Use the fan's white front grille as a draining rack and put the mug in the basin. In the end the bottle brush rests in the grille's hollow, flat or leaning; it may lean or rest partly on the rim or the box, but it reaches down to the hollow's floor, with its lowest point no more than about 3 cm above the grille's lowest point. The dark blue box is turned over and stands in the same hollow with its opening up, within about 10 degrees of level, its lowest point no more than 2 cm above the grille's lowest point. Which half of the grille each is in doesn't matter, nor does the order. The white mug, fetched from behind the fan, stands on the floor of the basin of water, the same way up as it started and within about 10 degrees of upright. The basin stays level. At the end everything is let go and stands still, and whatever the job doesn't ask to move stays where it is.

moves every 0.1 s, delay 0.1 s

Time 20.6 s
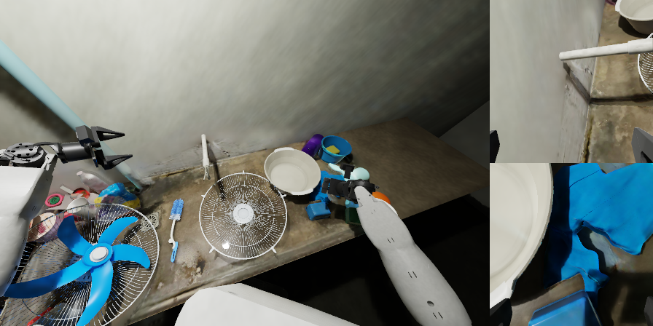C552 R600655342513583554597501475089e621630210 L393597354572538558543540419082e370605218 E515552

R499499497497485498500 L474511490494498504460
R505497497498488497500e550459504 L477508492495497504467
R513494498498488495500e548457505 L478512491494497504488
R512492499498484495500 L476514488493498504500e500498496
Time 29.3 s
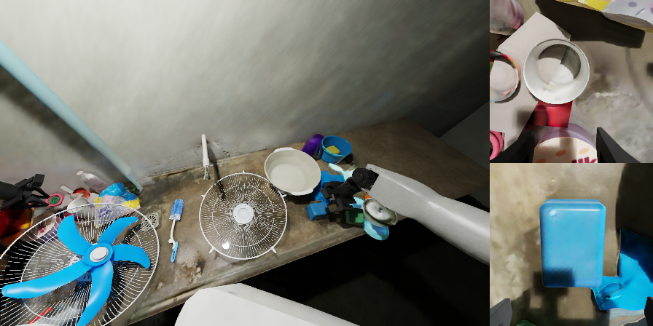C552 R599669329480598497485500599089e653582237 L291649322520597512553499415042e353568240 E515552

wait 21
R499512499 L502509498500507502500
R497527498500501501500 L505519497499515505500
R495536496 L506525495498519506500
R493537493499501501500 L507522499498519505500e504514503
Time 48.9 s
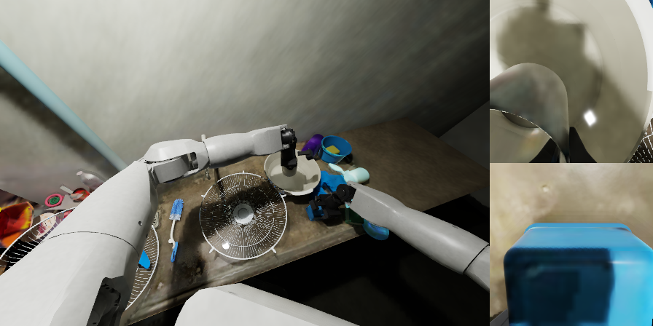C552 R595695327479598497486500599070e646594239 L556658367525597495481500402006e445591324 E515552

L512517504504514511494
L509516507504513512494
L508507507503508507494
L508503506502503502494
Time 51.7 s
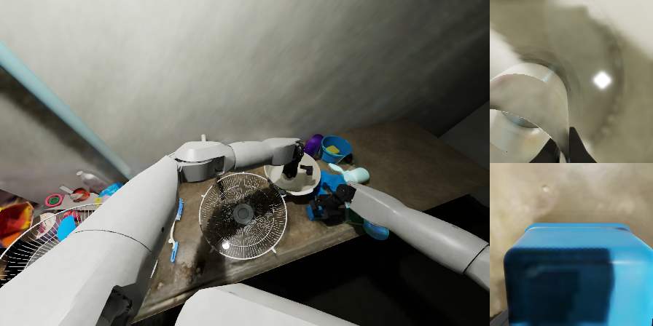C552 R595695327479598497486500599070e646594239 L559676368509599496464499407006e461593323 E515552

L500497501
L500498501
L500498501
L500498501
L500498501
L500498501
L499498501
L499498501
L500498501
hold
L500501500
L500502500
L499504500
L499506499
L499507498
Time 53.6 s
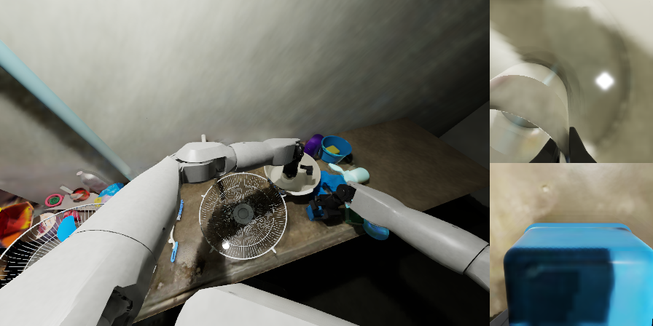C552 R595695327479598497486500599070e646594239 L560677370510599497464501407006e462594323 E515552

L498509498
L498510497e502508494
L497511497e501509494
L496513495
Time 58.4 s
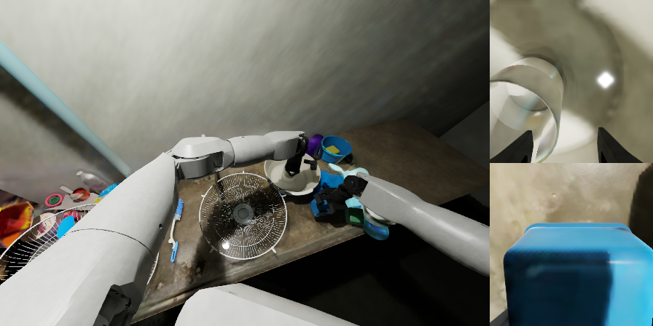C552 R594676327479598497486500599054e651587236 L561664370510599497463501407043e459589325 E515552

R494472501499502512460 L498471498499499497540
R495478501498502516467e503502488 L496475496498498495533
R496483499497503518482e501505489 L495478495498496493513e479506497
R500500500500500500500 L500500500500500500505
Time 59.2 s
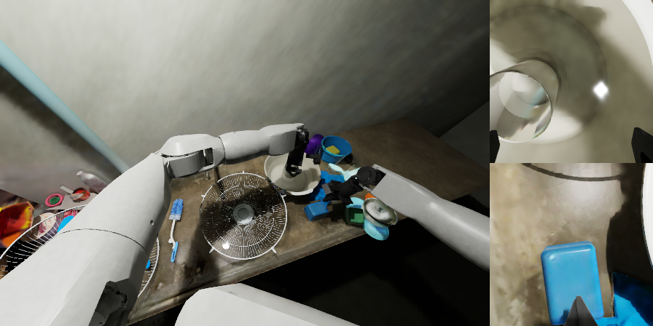C552 R591664329458591497489498599000e652586233 L562655366517598495465501406089e454589326 E515552

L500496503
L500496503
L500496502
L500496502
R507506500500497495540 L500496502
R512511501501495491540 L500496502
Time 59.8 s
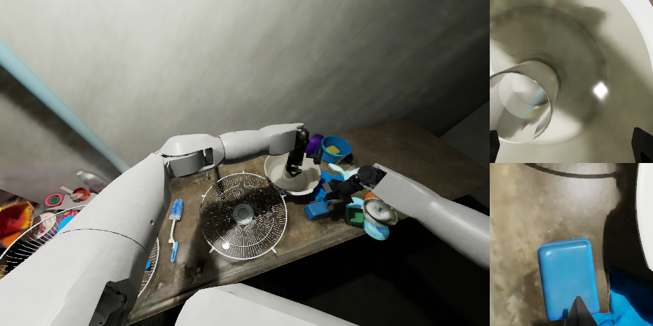C552 R592665329461592497488498599008e652586234 L562655367517598495466501406089e454589326 E515552

R511511502501495490540 L500496503
R504503504501497495540 L500497502
R503501504501497496540 L500497501
R506503502501497495534 L499498501
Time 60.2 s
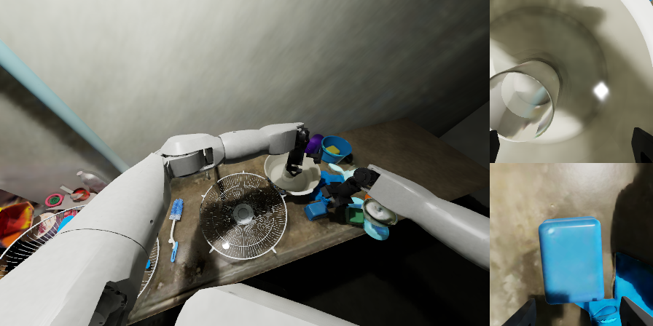C552 R596669330471596496481498598078e651586236 L562654367517598495466501406089e454589326 E515552

R506504502501497495518
R504504501500497496507 L499499501
R505504502500497496500
R505503502500498496500
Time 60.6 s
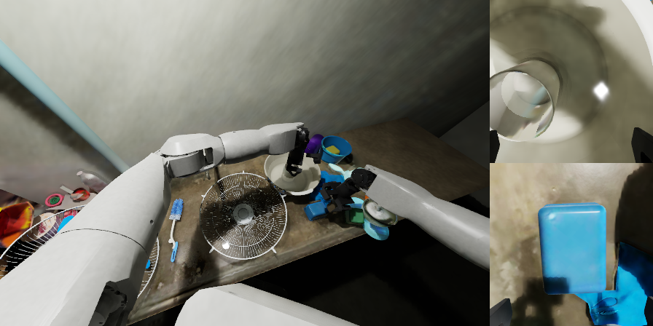C552 R598672330477597496478499598089e651586237 L562654367517598495466501406089e454589326 E515552

R504502502501498496500
R502500502
R500498501
R499497501 L500498501
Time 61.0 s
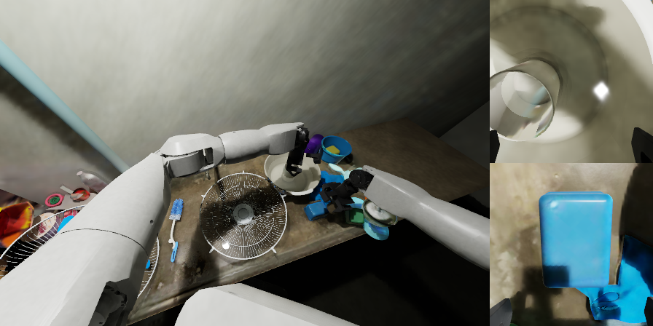C552 R599673330480598496476499597089e650587238 L562654367517598495466501406089e454589326 E515552

R500497501
R500498502
R500498502
R499498501
R499497501
R500498501
R500498501
R499498500
R499498500
R500498501
R500498501
R500498500
R499498501
R500498501
R500498501
R499498500
R499498501
R500498501
R500498500
R499498500
R500498500
hold
R496510499
R492522498
R489529497499500500500
R488531492
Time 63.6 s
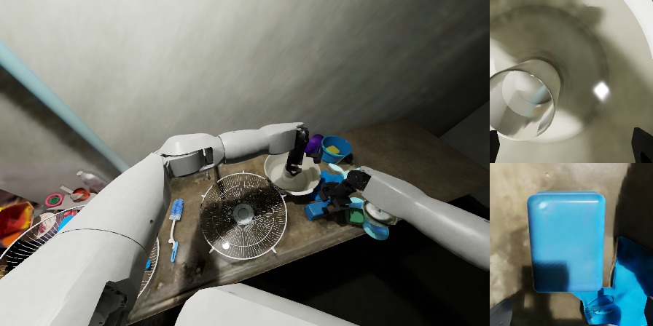C552 R596680330481598496476499597089e649589239 L562654367517598495466501406089e454588326 E515552

R492520495
R495515498
R496514499
R497514499
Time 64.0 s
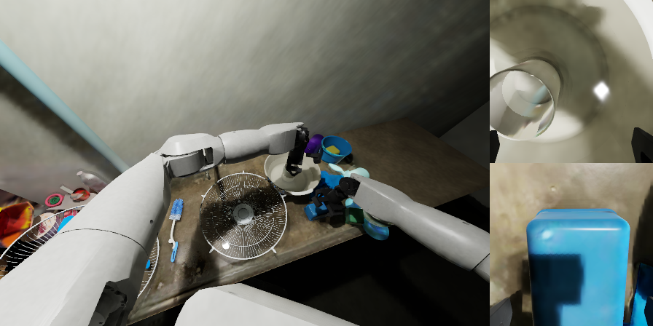C552 R595686329481598496476500597089e647592240 L562654367517598495466501406089e454588326 E515552

R496509498
R497508498
R498508498
R498509498
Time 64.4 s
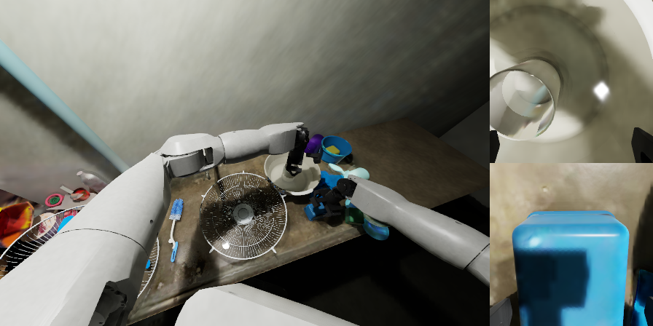C552 R594689330481598496476499597089e645593241 L562654367517598495466501406089e454588326 E515552

R497509497
R497509497
R497508498
R498506498
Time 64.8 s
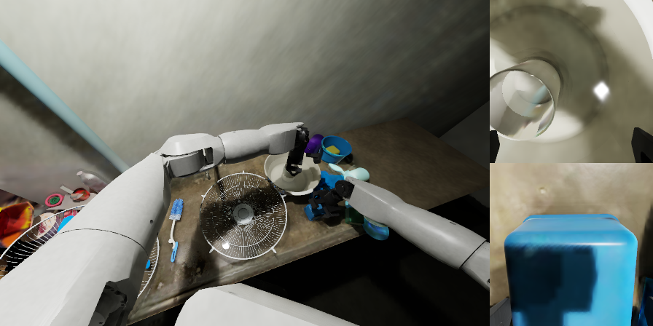C552 R594692329481598496476500597089e644595241 L562654367517598495466501406089e454588326 E515552

R498503498e497505498
R498501499e498504497
R498502497
R499501498
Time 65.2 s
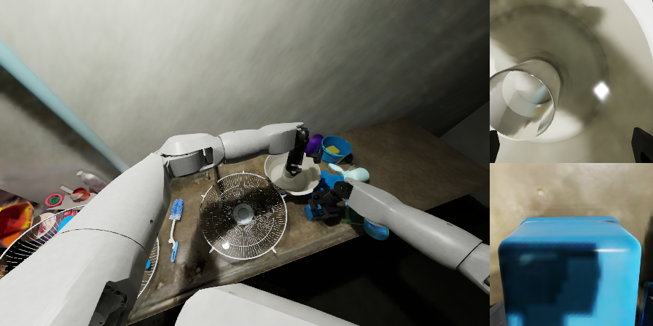C552 R593693329481598496476499597089e644596240 L562654367517598495466501406089e454588326 E515552

R499500498
hold
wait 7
R501499500500500501460
R501499500500500501460
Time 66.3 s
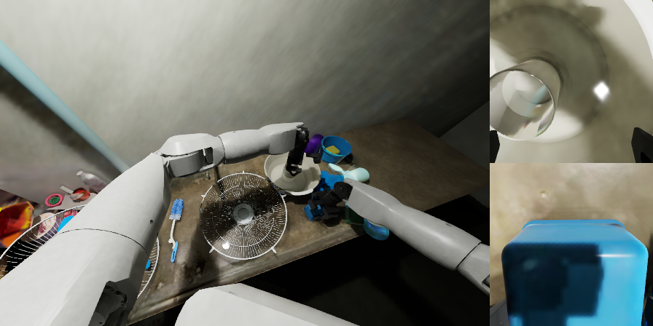C552 R593694329480598495476500597076e644596240 L562654367517598495466501406089e454588326 E515552

R500499500500500500460
R501499500500501500460
R500499500500501500460
R501499500500501500460
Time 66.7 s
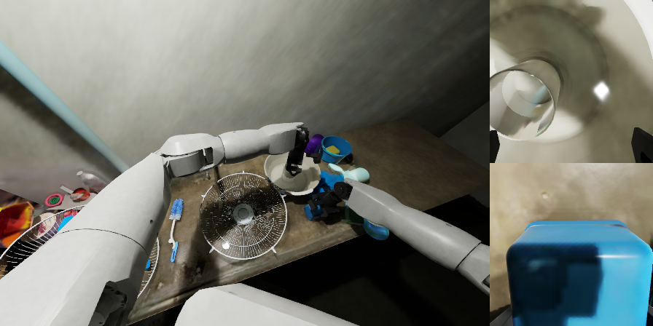C552 R593694329480598495476500597069e644596240 L562654367517598495466501406089e454588326 E515552

hold
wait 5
R500484499 L499495497499499498500
R500469500 L499492493499498496500
R500472501 L498493494499498497500
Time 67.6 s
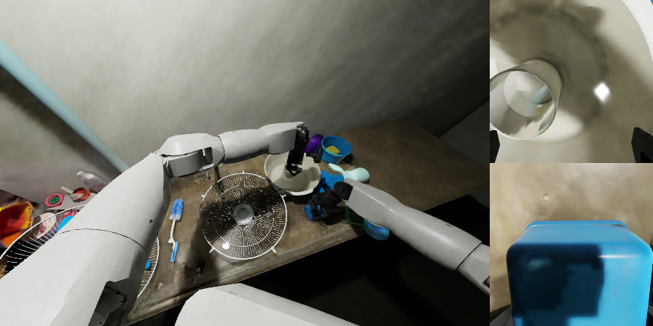C552 R592690327480598494476502597069e645595239 L562650368521598496467503406089e452589325 E515552

R503468507 L496496494498498497500
R502463504 L496497491497498496500
R500472501 L496499492498499497500
R501473505 L495497492498498497500
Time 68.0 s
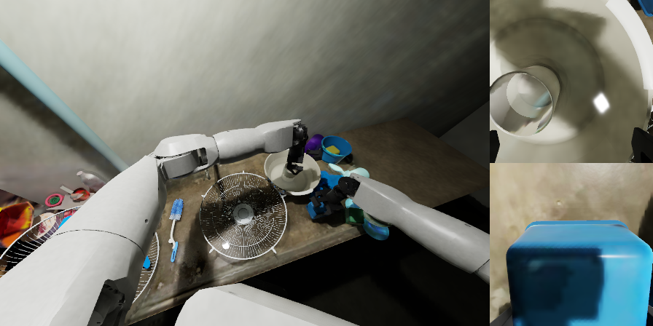C552 R592680327480598494476501597069e648591238 L561649366525597495469503405089e449590325 E515552

R500471503 L497494490498497495500
R495468501499500507490 L496492486497497493500
R495469502498501513490 L494495486496497493500
R497476502498502517490 L493496485496496493500
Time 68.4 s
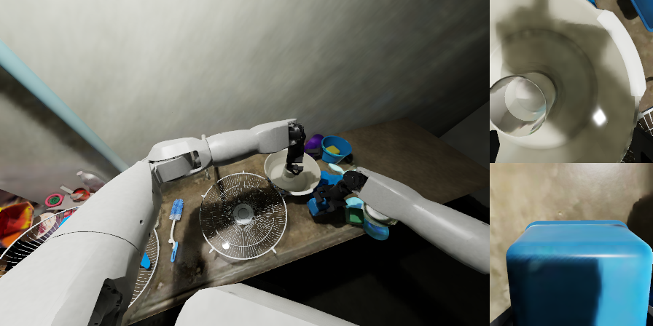C552 R589668328467594493477500597069e650589236 L561644362535594493474503404089e442594322 E515552

R497482499497503518490e502504489 L493495486497496493500
R495487498496503518490e499508489 L494495484496497493500
R492491494495502518490 L494495485496497493500
R491491494495502519490 L494495485496496493500
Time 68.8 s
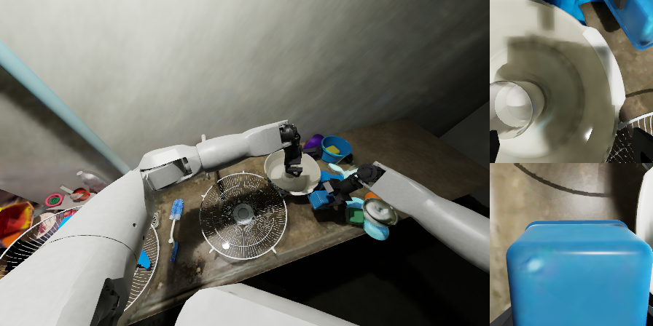C552 R586662328443582490481499598069e650590233 L560640357545589492479502402089e436599318 E515552

R491489496496502519490 L494495485496496493500
R493486499497503519490 L494495484496497493500
R492486499497503519490 L494495485497497493500
R492488498496502519490 L495495485497497493500
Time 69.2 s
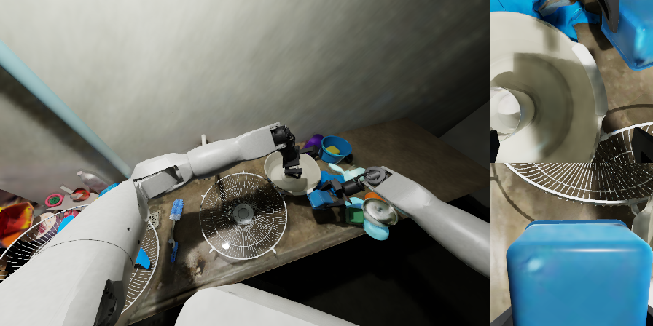C552 R583657327423563489486500599069e649594231 L558637353555583491483501401089e430603313 E515552

R492489497496502518490 L495495484496497493500e483507488
R490488499496503519490 L495495484496497493500e483506489
R489486499497502519490 L493493486497496493500
R489487498497502519490 L494493487497496493500
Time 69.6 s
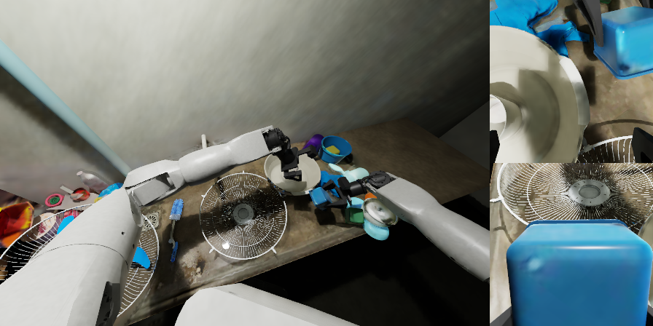C552 R581653326410543489489502599069e647597230 L557633349563578492488499401089e425607309 E515552

R490487498496502519490 L495495483496497493500
R491487498496502519490 L496496483496497493500
R490488499497503519490 L496495483496497493500e484505487
R489487499497503519490 L495494484496497493500e483502489
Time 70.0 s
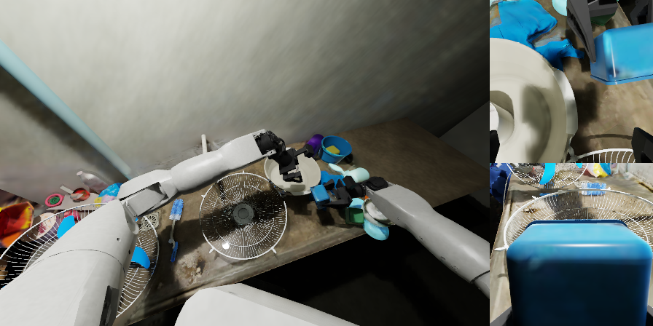C552 R577646326401513491492505600069e644603229 L556630342572569491493494400089e420612303 E515552

R490488497496502519490 L493494486497497493500
R490487498496502519490 L495490489498497492500
R489487499497502519490 L496494485496497493500
R489487498497503519490 L496496482496497493500
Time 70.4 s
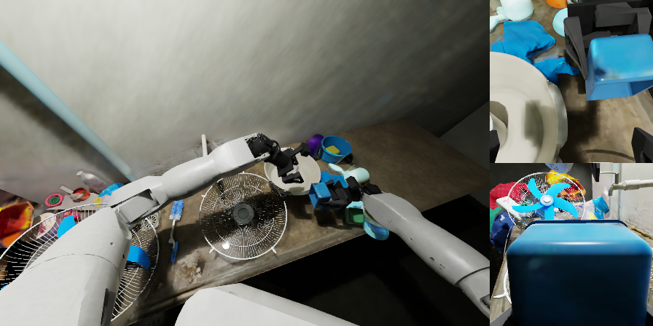C552 R574642325401489494493508599069e640608228 L555626340578562493497493400089e415613298 E515552

R489487498497503519490 L496495482496497493500e485502487
R490488497497502519490 L495494484497497493500e483499489
R490488498497502519490 L493495486497498494500
R490487499496502519490 L495489490498497492500
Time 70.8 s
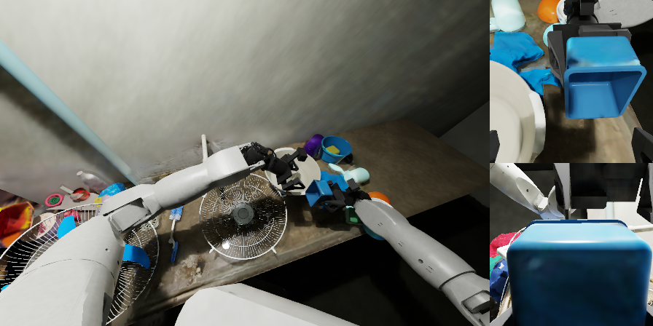C552 R571637324407463499495511599069e635615226 L553622335584553495500490401089e411616293 E515552

R490487498496502520490 L496493485496497493500
R490487498496502520490 L496496482496497493500
R489487497496503519490 L496494483496497493500e486501486
R489487497496502519490 L496492485496497493500e485499487
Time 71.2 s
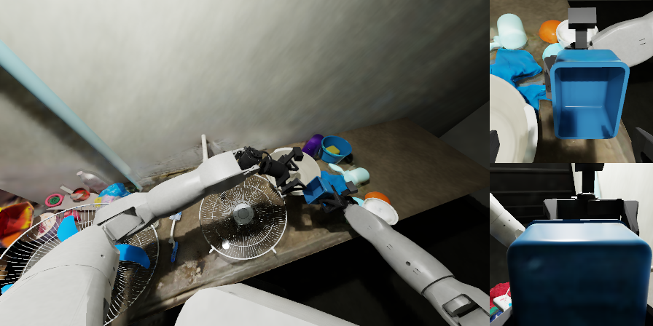C552 R568632324421439506496515599069e629621224 L552619330590543497504485401089e407619287 E515552

R490486497497502520490 L494492487497497493500
R489485498497502520490 L495490488497496492500
R488485497497502520490 L496493484496497493500
R492491497498501511490e481514491 L497500487497499497500
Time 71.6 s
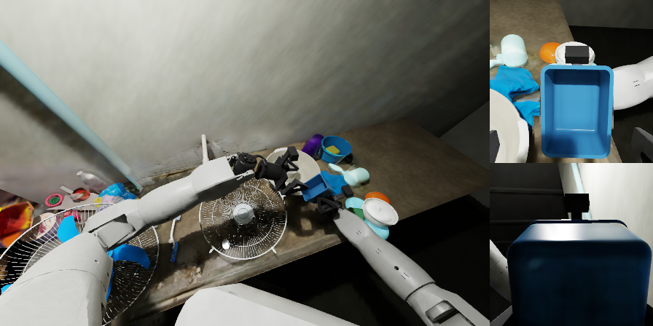C552 R565627324442420512494519598069e622628220 L551615325594534500506481402089e403620282 E515552

R495497498500500504490e488508494 L499501494
R498499500
R501497501 L499498501
R501495501
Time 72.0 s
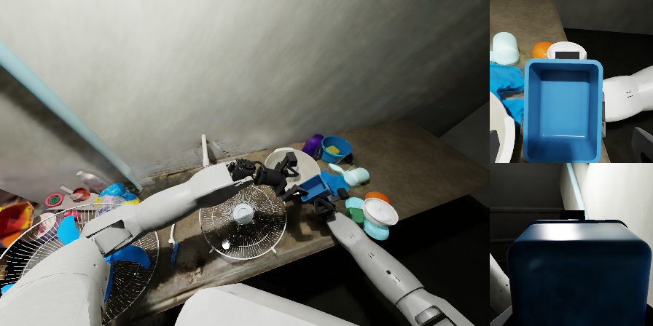C552 R564627323443418512493519598069e618631219 L550616323594533499506480402089e403621279 E515552

R501495501
R501496501
R500496502
R500496501
R501496501
R501496501
R501496501
R500496501
R500496501
R500497501
R501497501
R501498501
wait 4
R500498500
hold
hold
L511503500501501500500
L522508501501502500500
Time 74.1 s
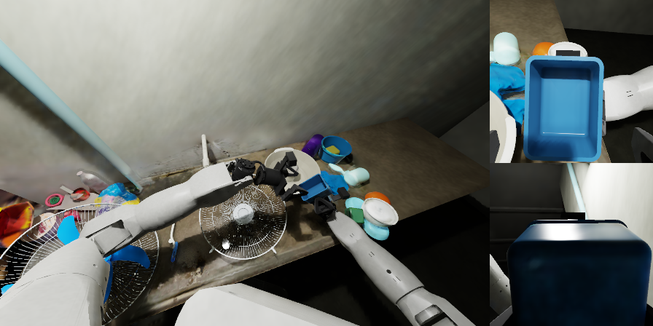C552 R564626323443418512493519598069e618631219 L550616324594534500507480402089e404621280 E515552

L529509501
L529505499501503499500
L518501500
L515501501
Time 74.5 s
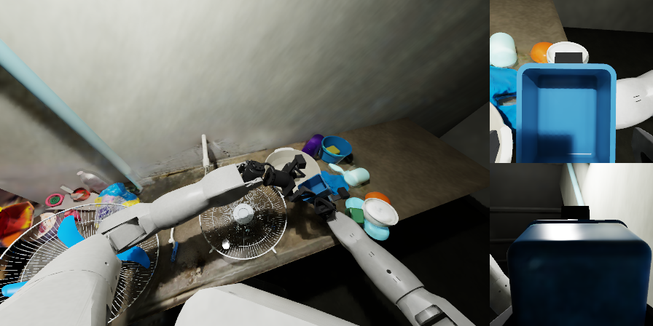C552 R564626323443418512493519598069e618631219 L560620324594534497504481402089e411624283 E515552

L515502500
L515503500
L511500497
L509499499
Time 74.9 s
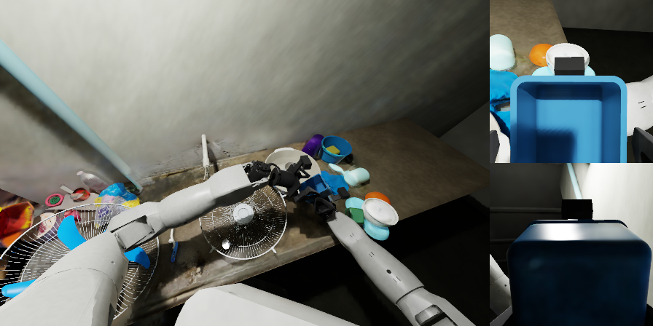C552 R564626323443418512493519598069e618631219 L564621324594533497504481402089e415625284 E515552

L508500500
L509501501
L510501498
L510501498
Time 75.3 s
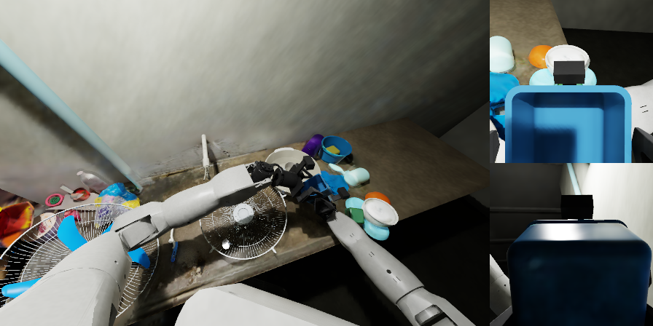C552 R564626323443418512493519598069e618631219 L567622325594533497504481402089e417626284 E515552

L508501499
L506500499
L503498500
L502498500
